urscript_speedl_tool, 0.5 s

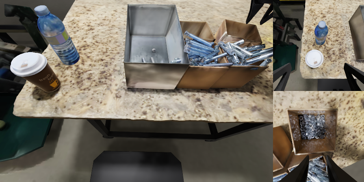R 363 193 374, 18 98 7, 93 -15 -35, 33. L -274 85 207, 1 76 65, 100 0 -1, 99. Base. Camera 358, 2 85 52, 100 -2 0

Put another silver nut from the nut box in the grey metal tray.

speedl(in_tool([0.008, 0.047, 0.040, -0.17, -0.11, 0.07]), a=5) # right
rq_move(168) # right
speedl(in_tool([0.000, 0.000, 0.000, 0.00, 0.00, 0.00]), a=5) # left
rq_move(2) # left
set_base([0.000, 0.000, 0.000])
